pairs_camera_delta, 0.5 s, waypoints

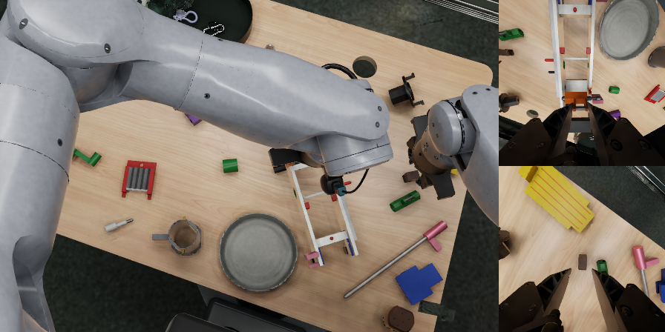R 300 9 926, 0 29 96, 23 93 -28, 32. L 89 -30 832, -8 6 100, -95 28 -9, 23. Camera 937, 0 -29 -96

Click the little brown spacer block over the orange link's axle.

R: rotation rx=+0.0 ry=+0.0 rz=-0.1 grip=-1 | L: position x=+3 y=+4 z=+12 rotation rx=+0.3 ry=-0.1 rz=+0.1 grip=-23
